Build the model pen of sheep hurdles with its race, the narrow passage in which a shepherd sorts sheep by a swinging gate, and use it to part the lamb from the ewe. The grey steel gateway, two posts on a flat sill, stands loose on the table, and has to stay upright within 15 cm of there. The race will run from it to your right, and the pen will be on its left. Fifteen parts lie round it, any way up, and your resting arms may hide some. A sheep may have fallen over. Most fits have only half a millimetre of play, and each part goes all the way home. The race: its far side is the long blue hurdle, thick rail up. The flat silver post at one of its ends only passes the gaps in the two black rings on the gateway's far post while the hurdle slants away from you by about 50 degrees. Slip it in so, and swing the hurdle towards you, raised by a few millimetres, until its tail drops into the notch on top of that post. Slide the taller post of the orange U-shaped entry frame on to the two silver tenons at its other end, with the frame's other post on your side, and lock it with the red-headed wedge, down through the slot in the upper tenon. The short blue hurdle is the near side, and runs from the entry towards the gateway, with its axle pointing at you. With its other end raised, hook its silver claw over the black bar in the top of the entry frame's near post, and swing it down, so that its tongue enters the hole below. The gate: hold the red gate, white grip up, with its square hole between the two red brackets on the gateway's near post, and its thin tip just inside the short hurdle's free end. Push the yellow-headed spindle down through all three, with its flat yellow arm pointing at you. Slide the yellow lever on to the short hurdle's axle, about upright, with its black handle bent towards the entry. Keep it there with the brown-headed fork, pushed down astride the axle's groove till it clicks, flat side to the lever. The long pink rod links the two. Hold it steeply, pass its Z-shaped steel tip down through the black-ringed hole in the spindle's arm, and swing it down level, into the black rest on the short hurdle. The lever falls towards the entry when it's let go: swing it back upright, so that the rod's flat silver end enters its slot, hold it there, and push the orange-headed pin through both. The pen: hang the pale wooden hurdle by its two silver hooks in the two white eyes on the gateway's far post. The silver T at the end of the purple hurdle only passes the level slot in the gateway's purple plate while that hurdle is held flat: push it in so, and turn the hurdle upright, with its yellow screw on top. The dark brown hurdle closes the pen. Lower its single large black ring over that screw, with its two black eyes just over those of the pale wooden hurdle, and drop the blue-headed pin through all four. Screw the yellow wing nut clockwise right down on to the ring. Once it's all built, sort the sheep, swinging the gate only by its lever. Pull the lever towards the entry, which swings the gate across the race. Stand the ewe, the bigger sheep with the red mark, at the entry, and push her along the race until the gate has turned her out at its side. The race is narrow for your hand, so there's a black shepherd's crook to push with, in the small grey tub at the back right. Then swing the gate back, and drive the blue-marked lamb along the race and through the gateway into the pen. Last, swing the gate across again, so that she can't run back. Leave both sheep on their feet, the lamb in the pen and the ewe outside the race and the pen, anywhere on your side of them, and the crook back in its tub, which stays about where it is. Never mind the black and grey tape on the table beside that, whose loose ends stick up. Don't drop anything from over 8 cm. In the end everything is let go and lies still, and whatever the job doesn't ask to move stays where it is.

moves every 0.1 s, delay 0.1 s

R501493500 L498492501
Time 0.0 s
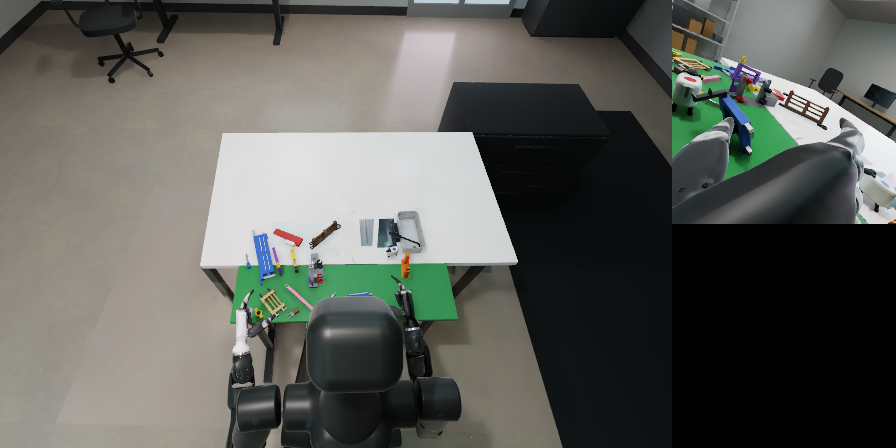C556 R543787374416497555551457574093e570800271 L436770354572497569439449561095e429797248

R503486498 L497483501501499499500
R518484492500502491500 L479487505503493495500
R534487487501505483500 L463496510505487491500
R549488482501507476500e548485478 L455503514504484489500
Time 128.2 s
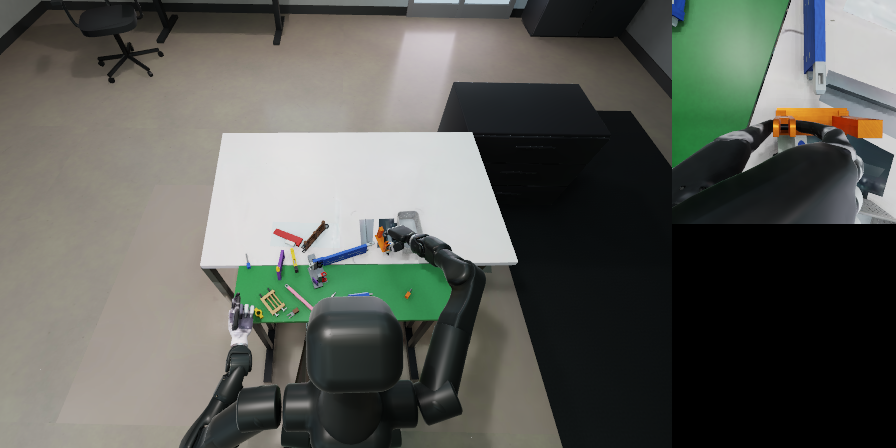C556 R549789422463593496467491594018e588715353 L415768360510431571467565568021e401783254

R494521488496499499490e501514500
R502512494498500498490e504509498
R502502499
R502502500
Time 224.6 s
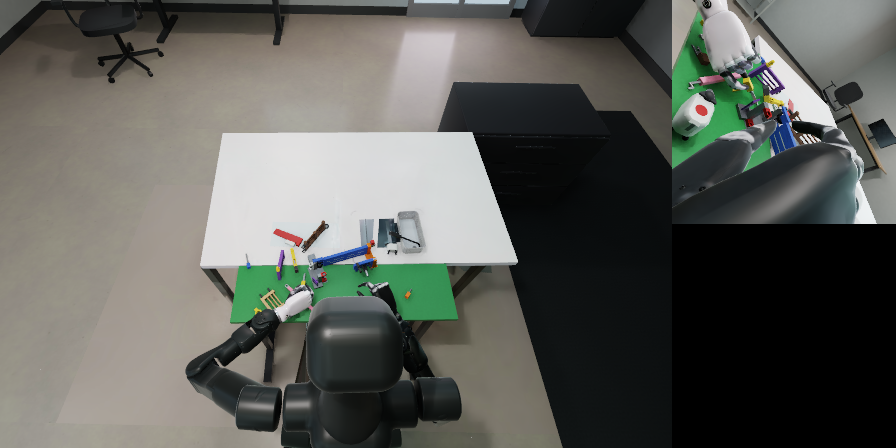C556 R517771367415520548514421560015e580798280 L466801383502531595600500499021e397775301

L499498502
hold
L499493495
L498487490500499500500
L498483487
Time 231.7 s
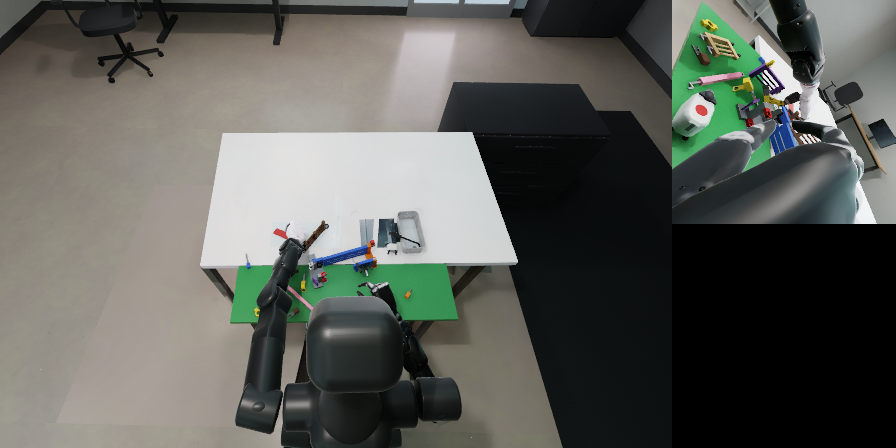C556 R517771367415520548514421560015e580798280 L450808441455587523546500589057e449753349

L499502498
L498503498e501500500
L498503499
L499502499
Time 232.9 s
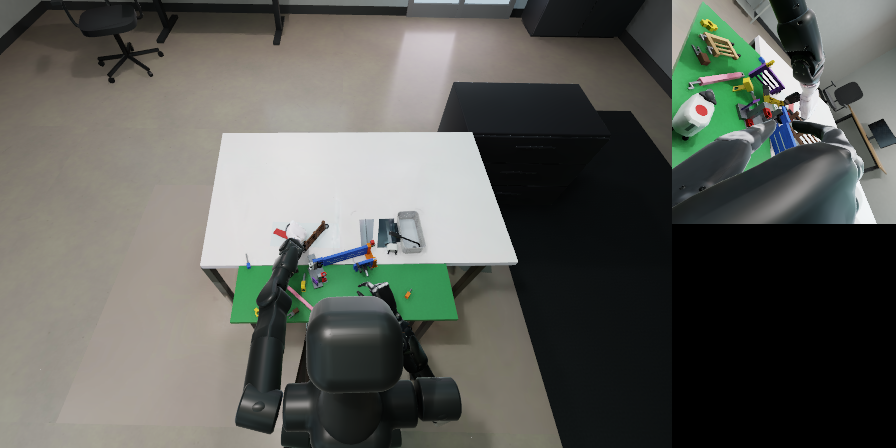C556 R517771367415520548514421560016e580798280 L451808441456587523546500589053e449753349

L500500499499500500460
L499500499499500500460
L499500499499500500460
hold
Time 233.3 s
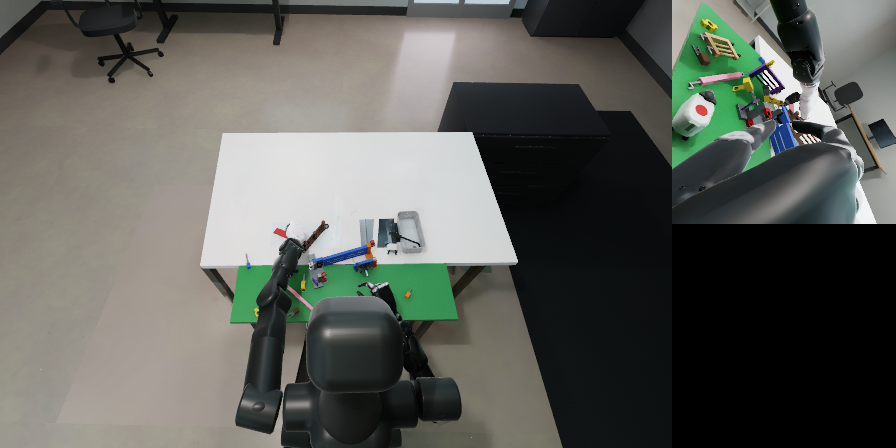C556 R517771367415520548514421560016e580798280 L451808441456587522546500589049e449753349

hold
hold
hold
R500500500500500500506 L500492500
R500500500500500500506 L500484500500499500490
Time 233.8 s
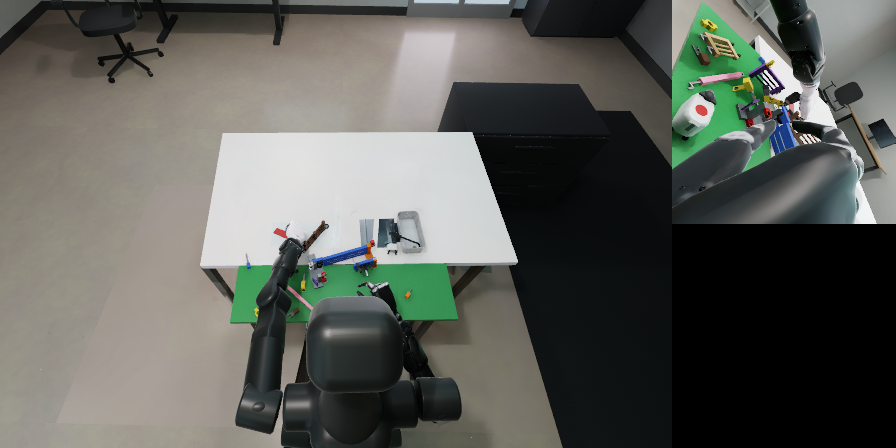C556 R517771367415520548514421560016e580798280 L451808440456587521546502589049e448753349

L501476499502501500490
L503470500503503501490
L504468499503504502490
L505469497503505503490
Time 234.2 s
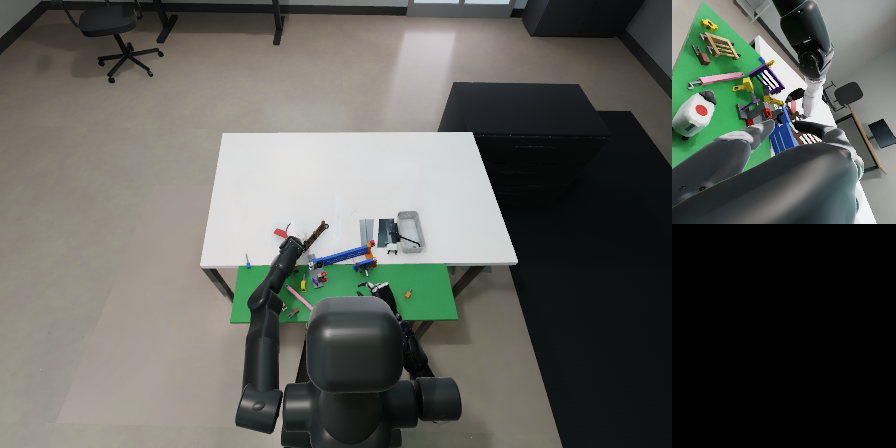C556 R517771367415520548514421560018e580798280 L451804437455587519547505588049e442754348

L511463493503508504490
L514458488503510506490
R507498501498498496500 L519450481503513509490
R514496503496497492500 L524444476503516511490
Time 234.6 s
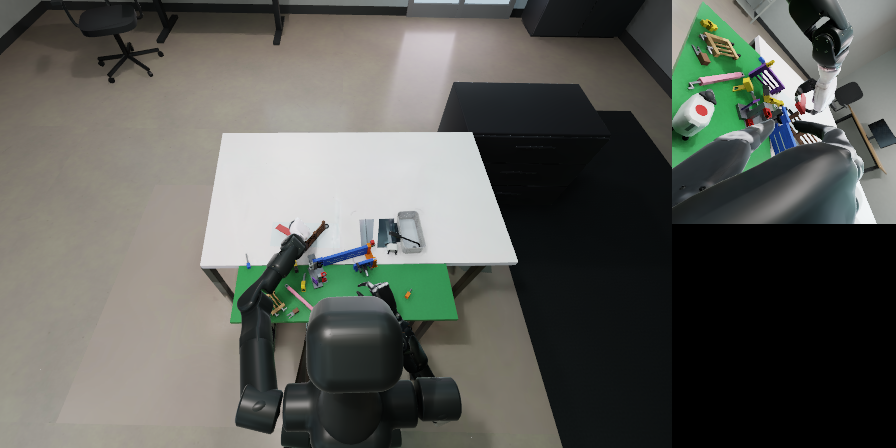C556 R518771367414521547513421560018e581798281 L456790432450583523555510583049e433753347

R520495504494496488500 L528444472503519512490
R520493505493495486500 L530443470504521513490e481463507
R518491506492493482500 L533447467504522514490e485456509
R516489507491491479500 L531446467505522516490
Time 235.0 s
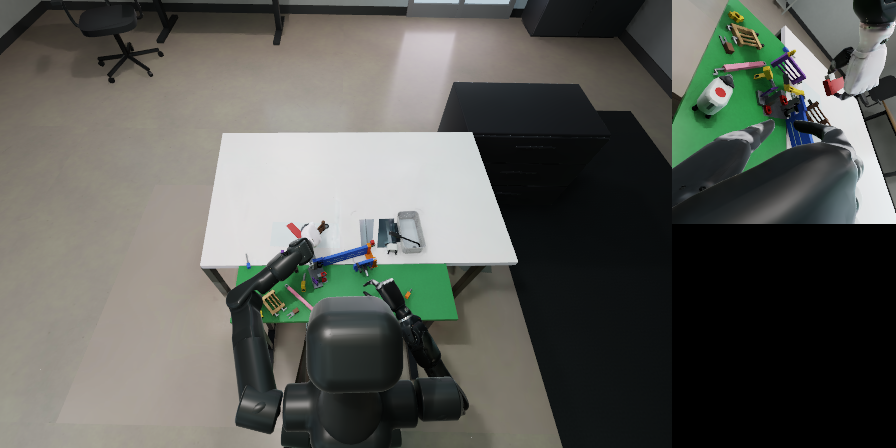C556 R524771368416540537497429570018e591793286 L467775418444575535572524565049e427745347

R511486508492491479500 L534450466505523516490
R508485509493491479500e518474549 L538457463504524515490
R504486509493491480500e508476549 L540466460503524515490e510453509
R502484510493493483500 L541471460502524514490e515449509
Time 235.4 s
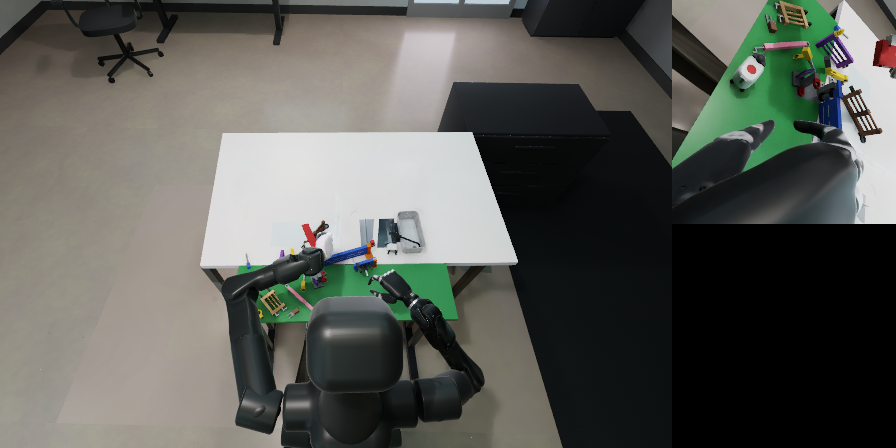C556 R528771369429568518468446578018e602783302 L479762402442562552581541542049e427733350

R499484510493492483500 L539474461503524516490
R497485510493491482500 L539477462504524516490
R494485511491491480500e491461557 L543491457502525515490
R491484511490490479500e486454559 L543499456502525515490e540464504
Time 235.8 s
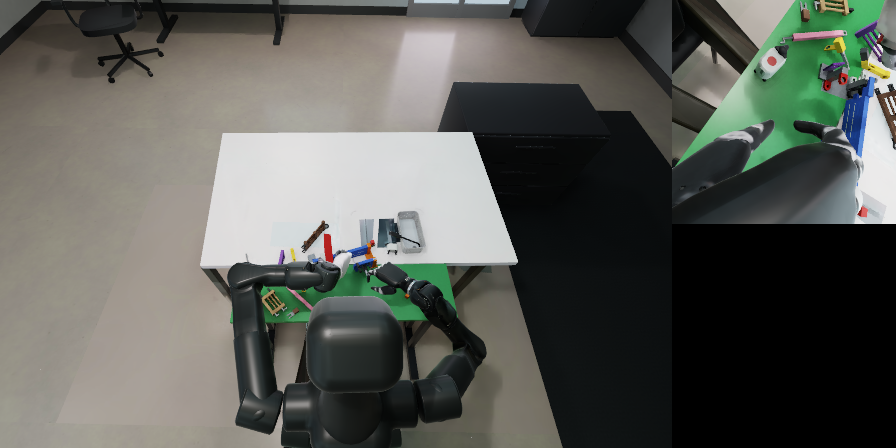C556 R528769371447585499448469580018e603771320 L492757387448551569579559517049e435719353

R486481512491490480500 L538511461502522514490e542475503
R484482512491489479500 L535520466503520512490
R482482512491490479500e479431551 L526526476501514507490
R479482512491490479500e476421546 L518530483499508503490e522505501
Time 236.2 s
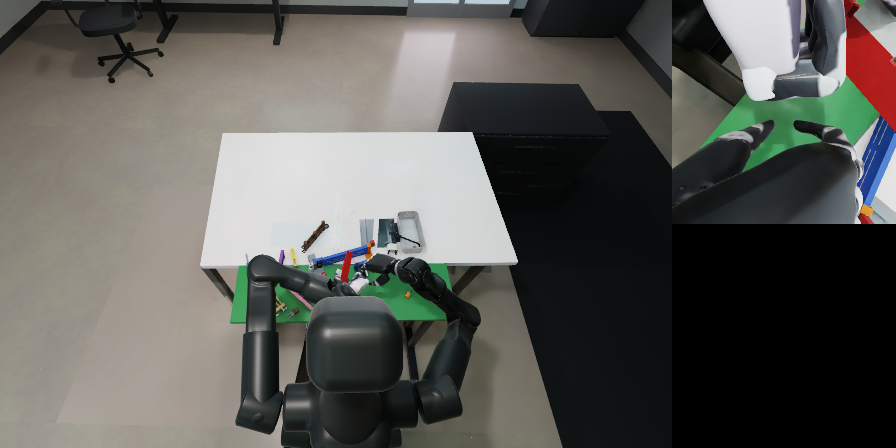C556 R524767373476594477433501574018e596753340 L504763373459540582568573498049e448712355

R479482514492490477500 L509526492499503500490e513499500
R478481516492491477500 L505519498
R471482512491490479500 L504507500
R467483512492490479500 L504501499e507484498
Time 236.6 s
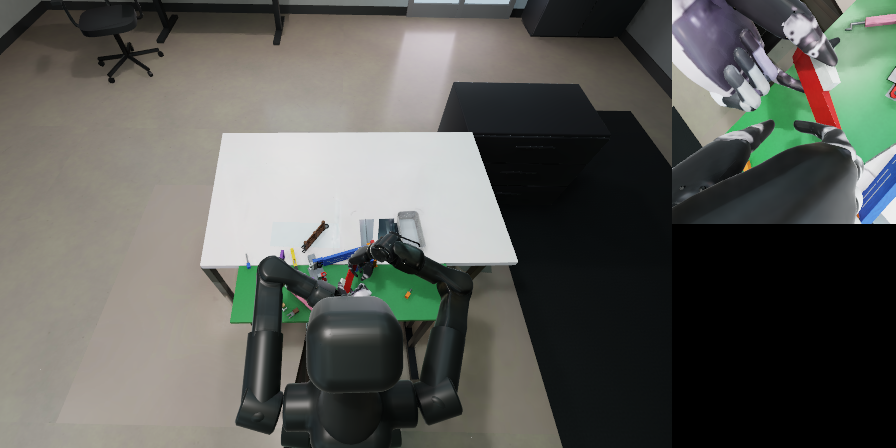C556 R518764375504592461429530564018e586730353 L506772370461540583565575494049e453715355

R465485511494491482500 L504499499e509477497
R463486510495492484500 L504494501
R469492505496493487500e436464499 L505494501
R475497503499495489500 L504496500e509480496
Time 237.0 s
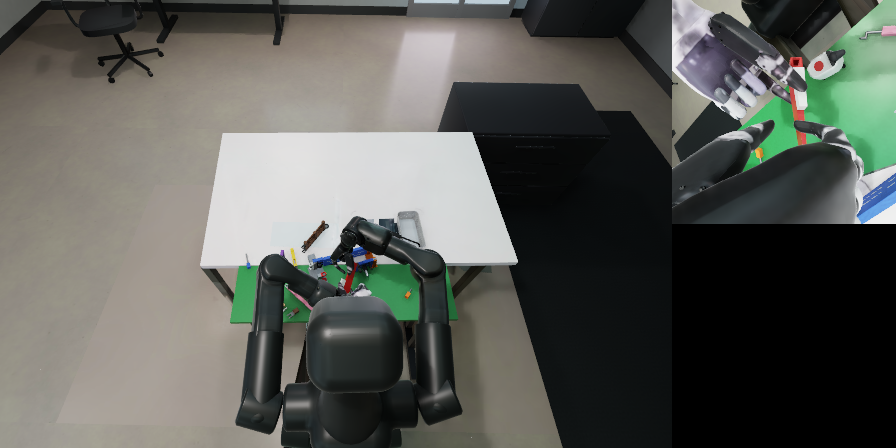C556 R506761378532580449433557548018e560709358 L506773371461540583566575495049e454710355

R489504499501497494500 L503498499e511475495
R499510496 L501495501
R504507497e505492499 L502497501
R504504499e503492499 Le505491498
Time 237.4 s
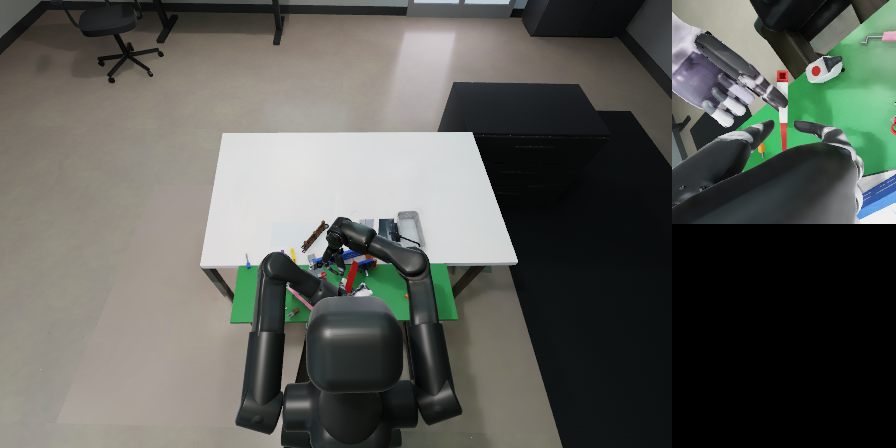C556 R501762377540578451435561545018e549705357 L507772371462540584567574495049e456705354

R504500502 Le505491498
R500497502
R499498501
hold
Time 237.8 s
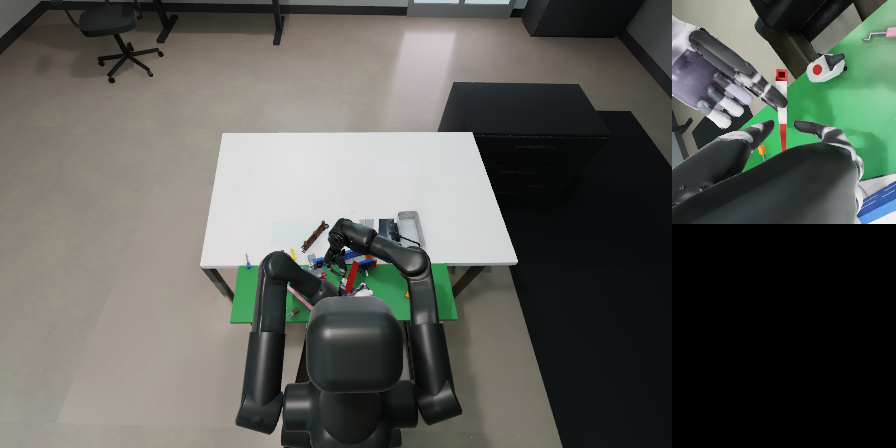C556 R502764377539577450436562545019e550704357 L507772371462540584567574495049e457703354

hold
hold
hold
hold
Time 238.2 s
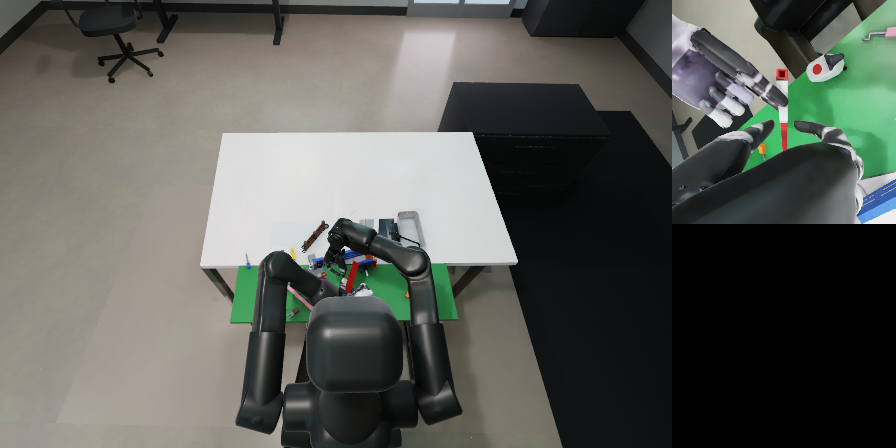C556 R502764377540577451435562545019e550703357 L507772371462540584567574495049e458703354

R502503499501500501500
R503505497
R504505497501500501500
R505505498e505488498
R506506497501500501500e505486497
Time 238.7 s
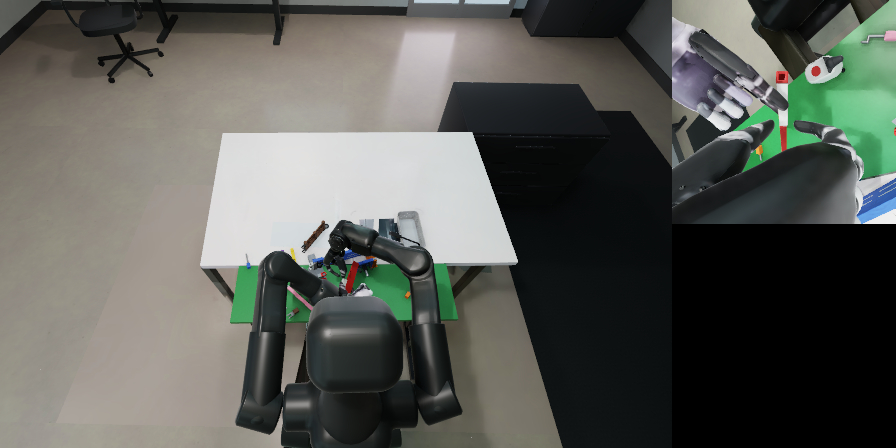C556 R502765376538579452433559545019e552702357 L507772371462540584567574494049e458703354

R507503499
R505502498502500501500
R504505497501500502500
R505505497e505493498
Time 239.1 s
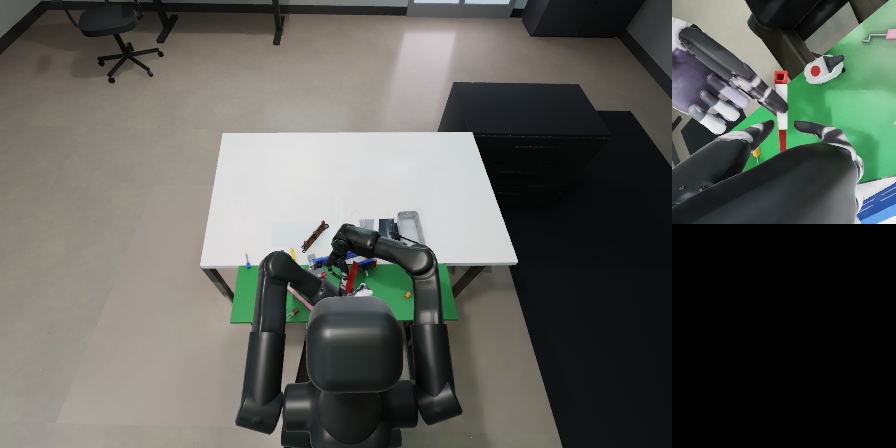C556 R504766375537580454432558545019e554700357 L507772371462540584567574494049e458703354

R505505498501500501500e503491498
R506505498
R504502497501499501500
R503502498501500501478
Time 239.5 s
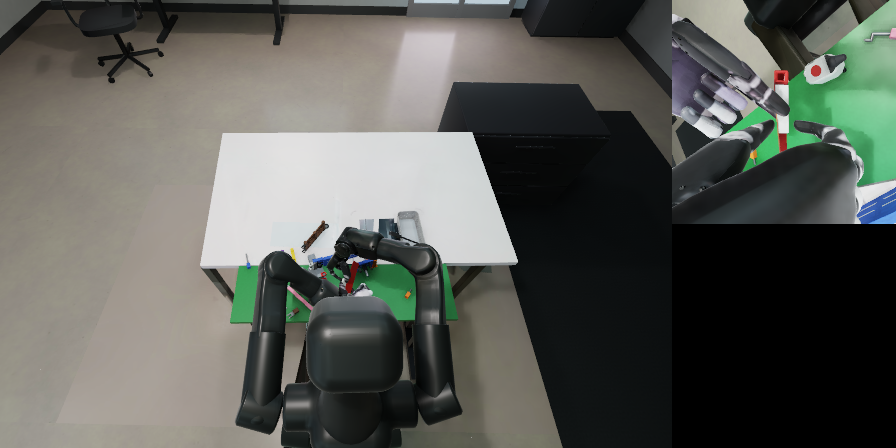C556 R505769374536581455431556546019e555698356 L507772371462540584567574494049e458703354

R502501500500500500478
hold
hold
hold
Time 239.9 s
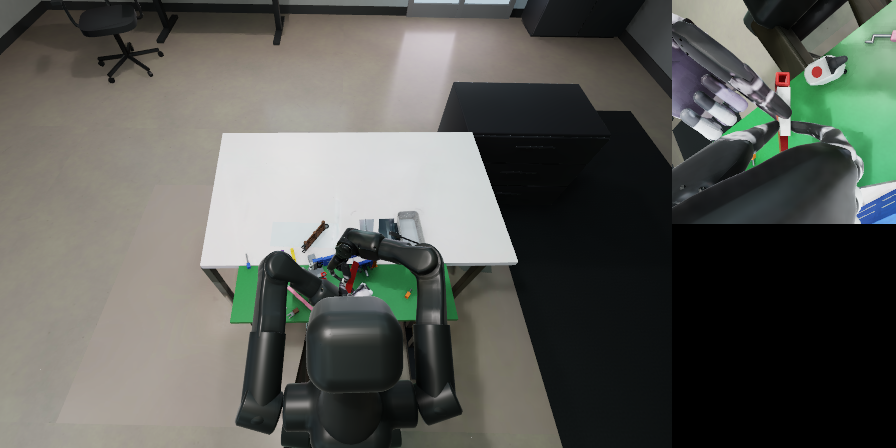C556 R505769373535582455430555545009e556698356 L507772371462540584567574495049e458703354

hold
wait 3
L500500500500500500519
L500500500500500500519
L500500500500500500515
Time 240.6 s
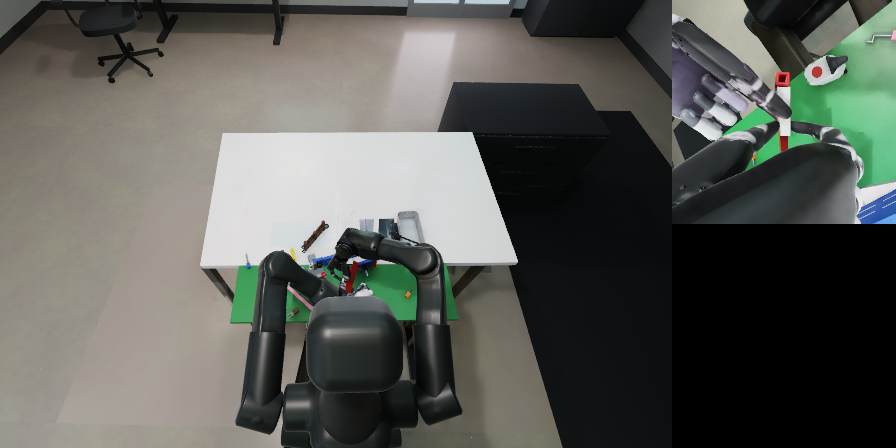C556 R505769374536582455430555545009e556698356 L507772371462540584567574495052e458703354

L500500500
hold
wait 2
L502497493
L505494487
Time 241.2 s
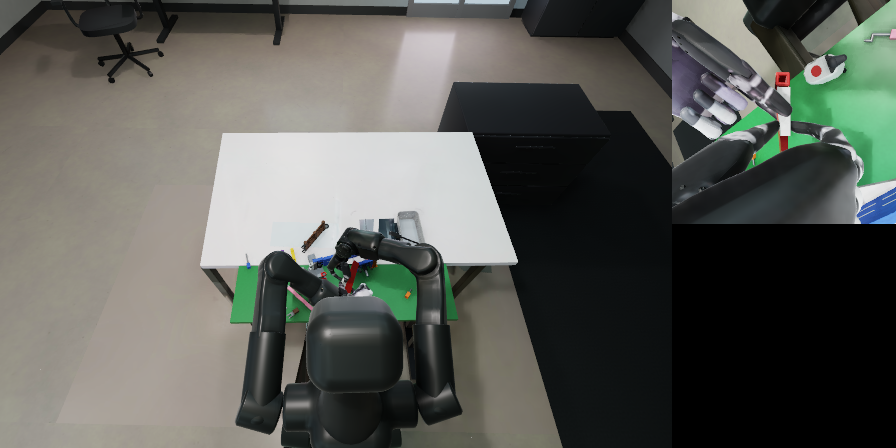C556 R505769374535582455430555546009e556698356 L507772370462540583567574494056e458702353

L507493486e518482494
L506494491e517479493
L505492495
L504493495
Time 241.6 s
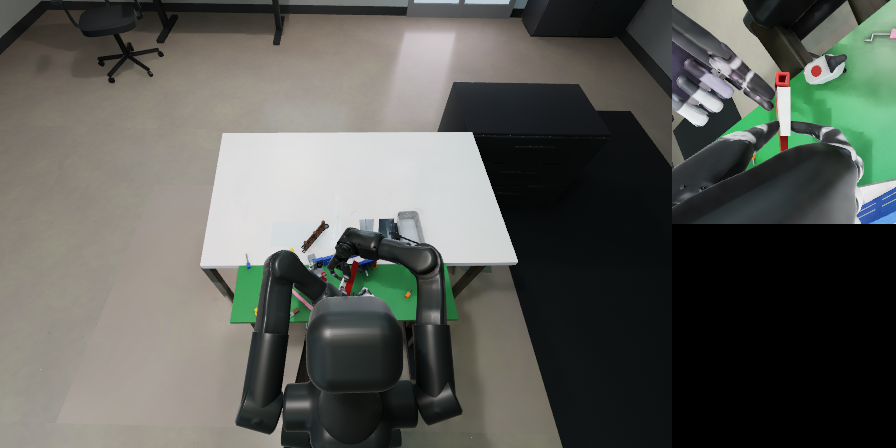C556 R505769374535582455430555546009e556698356 L509771366462541583567574494056e462699352

L504495493
L504496493e513486493
L505495493e514484492
L504493495
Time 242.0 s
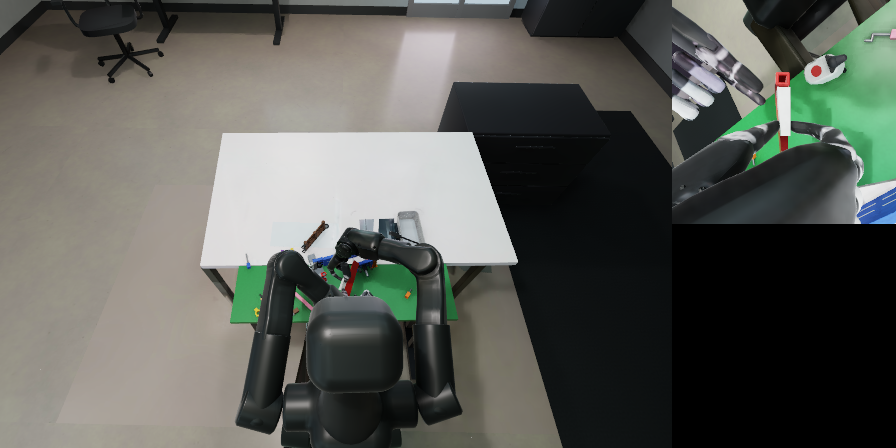C556 R505769374535582455430555546009e556698356 L510770363462541583567574494056e466695351

L503495496
L502498498
hold
hold
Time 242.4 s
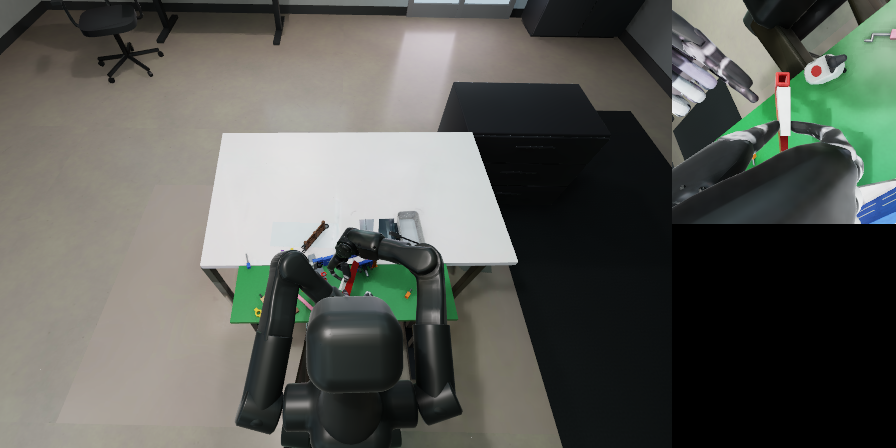C556 R505769374535582455430555546009e557698356 L511769361463541583567574494056e467693349

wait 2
R500491506502504504497 L494493500496499496500
R501481512503508508497 L488488500491499492500
R502480519503512512497 L482482503489497488500
R502483523504515514497 L478480505488495486500
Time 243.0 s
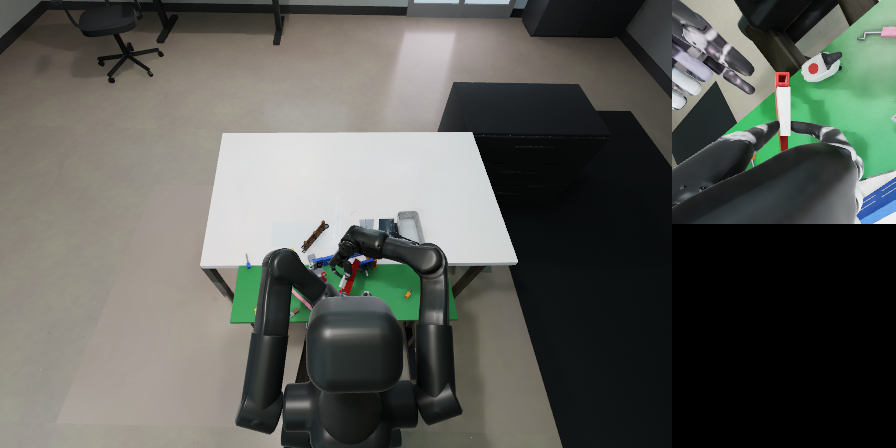C556 R506767375531584455430552549009e559697356 L510767360465547581570571489056e463691349

R502495526504517516497 L473480505486493483500
R503506527504518517497 L469482505484492481500
R505521526503518518497 L465484506483490479500
R505531525503518518497 L464486507483489479500
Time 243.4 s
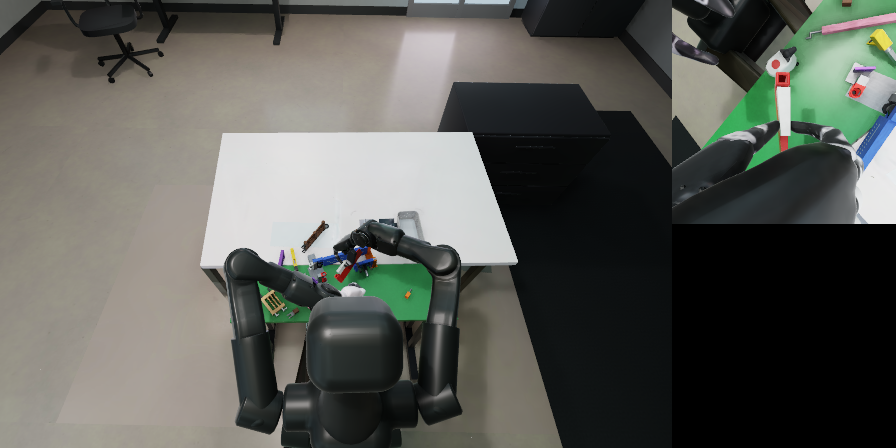C556 R505763388498591460434529569009e570700355 L501759360475571565586548481056e435689347

R506543524502518517497e523539501 L463488507484488479500
R506552523502518517497e518545500 L463489507484487480500
R506556517501514513497 L462492506484486480500
R504557510499511510497 L462493506485485480500
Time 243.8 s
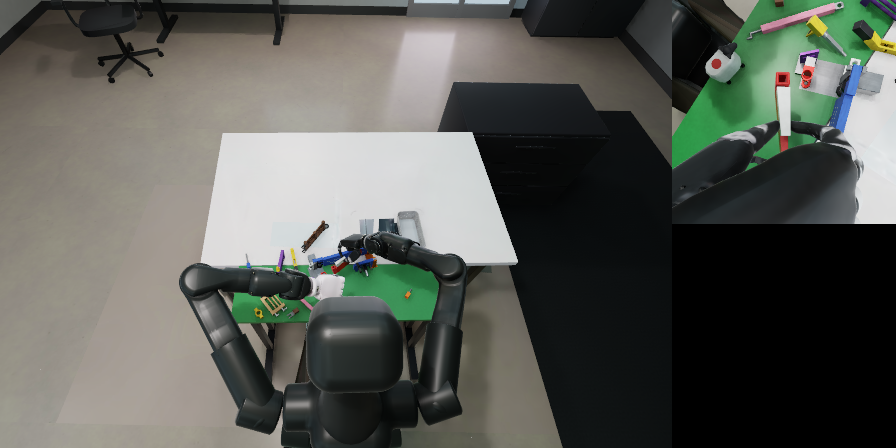C556 R505774398470590469445510583009e577712356 L491755360489588547596521483056e412693339

R499550505499508507497 L461496505485484480500
R493543500499505506497 L461497504485484481500
R489530496499502504497 L460498503486483482500
R489520495 L460499503487482482500
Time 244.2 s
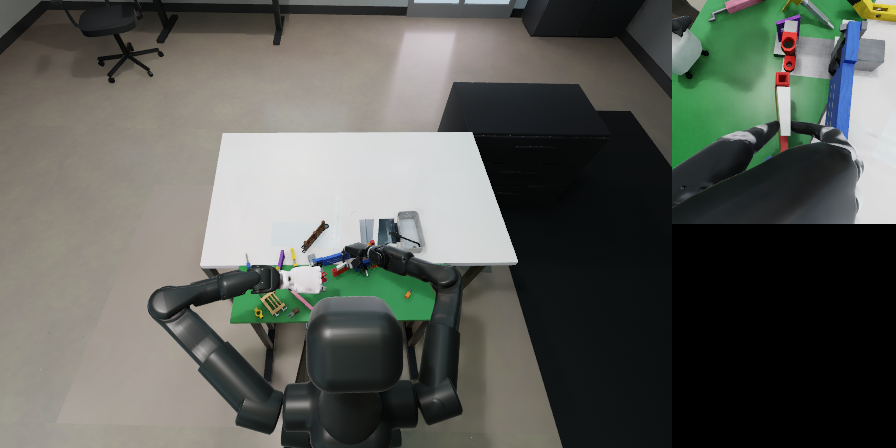C556 R506792402457587474455504589009e579728356 L479752361508596527600492499056e394700326

R492509496e491500502 L460501502487480483500
R496503499e493494503 L459504502487479484500
L458505501489479484500
R498497502 L457506502489478485500
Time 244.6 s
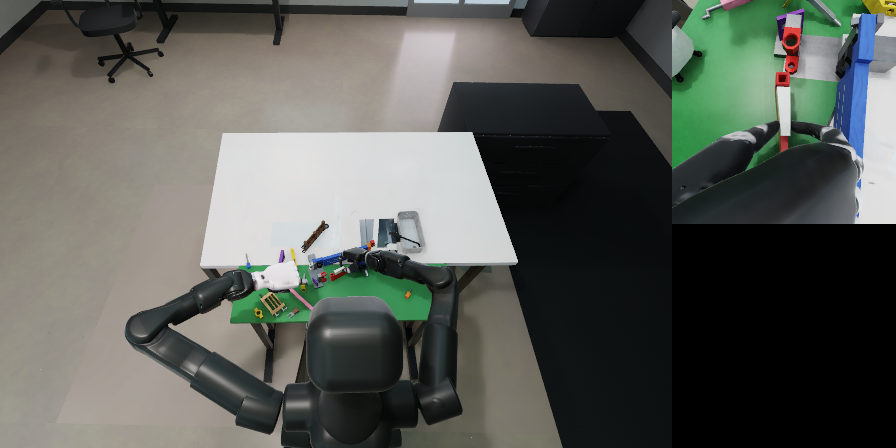C556 R504798400456586474456505590009e576730356 L464751361530594514590467529056e382705310

R497497501 L456508500489476487500
R497498500 L457509499490476488500
R498499500 L457510498491475489500
Re495492502 L457512496491475490500
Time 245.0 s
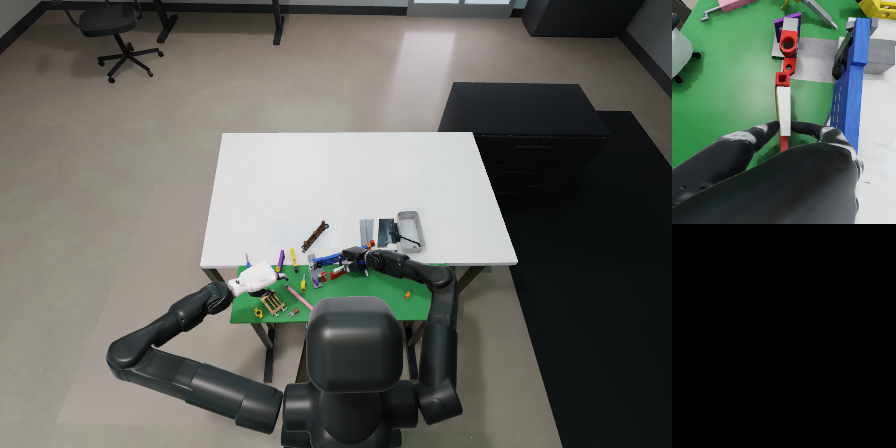C556 R504797401456586474456504590009e576729356 L449752362544589514569457558056e376706296

Re495491502 L456514496492474492500
L455515496492473494500
R499498502 L455518495493473496500
L455520495494473498500
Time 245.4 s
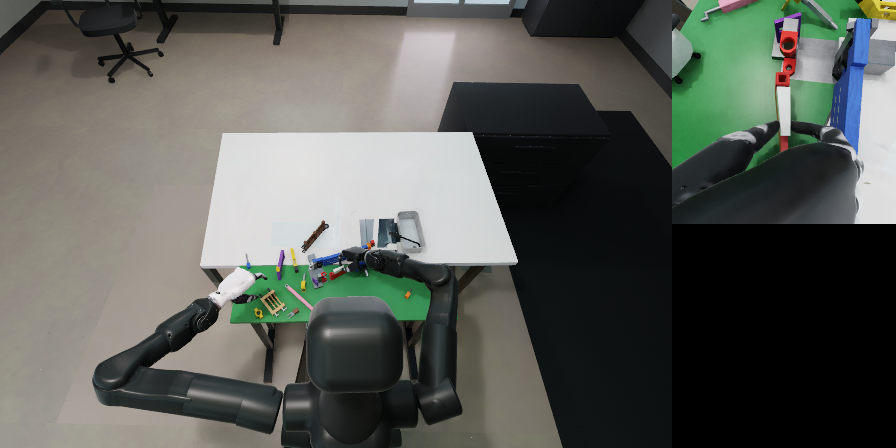C556 R504797401456586474456504590009e575728357 L436755362548585520542457580056e373706285

L460523495495477499500
L466523495496480501500
Re496492502 L473524495497485502500
Re495492502 L480523495498488502500
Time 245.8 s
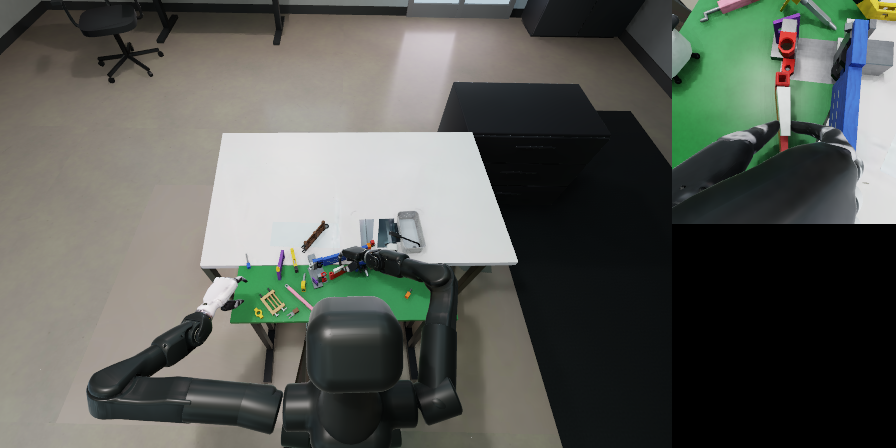C556 R504797401456586474456504590009e575727357 L420762362541586531513461591056e373705279

L489516497498493501500
L498508497
L501502498
hold
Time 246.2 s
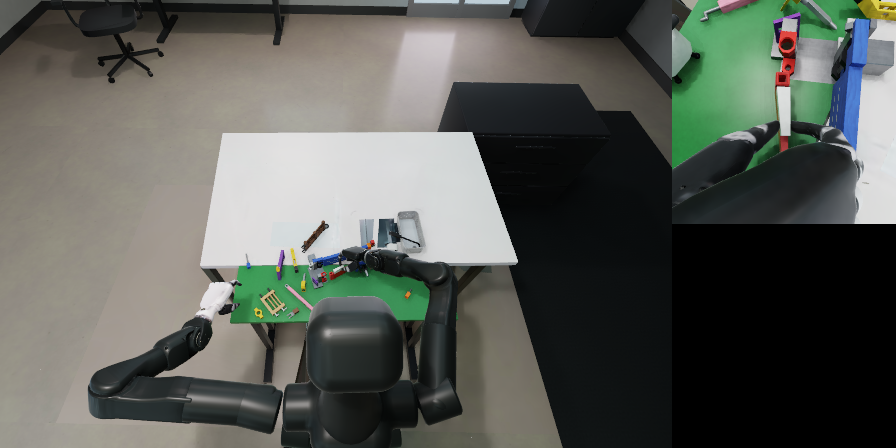C556 R504797401456586474456504589009e573726357 L415768361536587534503463593056e373706280

hold
hold
hold
hold
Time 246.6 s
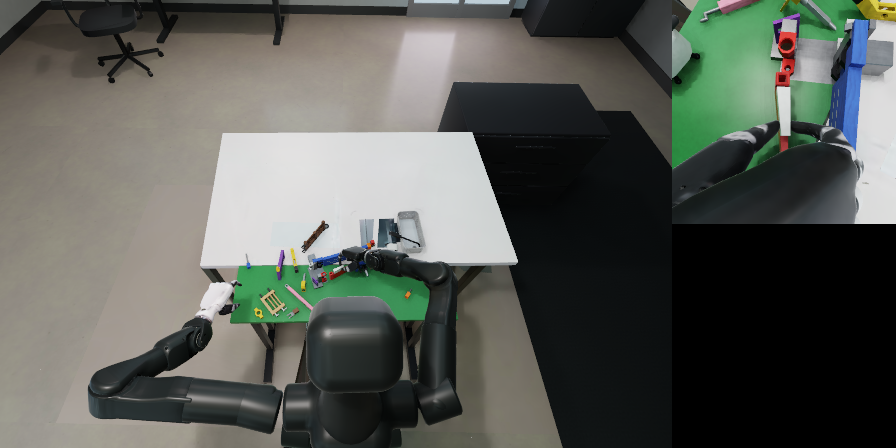C556 R504797401455586474456504590009e573725357 L415768361537587533503463593056e373706280

hold
R498499499
R496498499
R495498499
R495498498
R497499499
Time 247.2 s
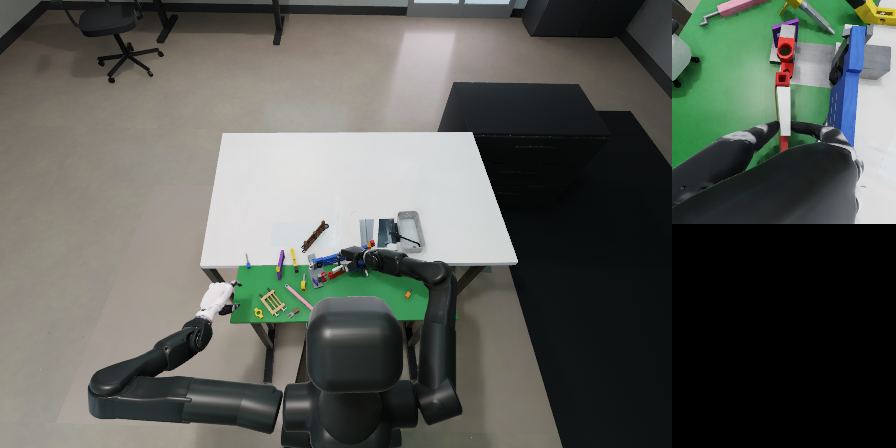C556 R502797401455586474456504589009e573725357 L415768361537587533503463593056e373706280

hold
hold
hold
hold
hold
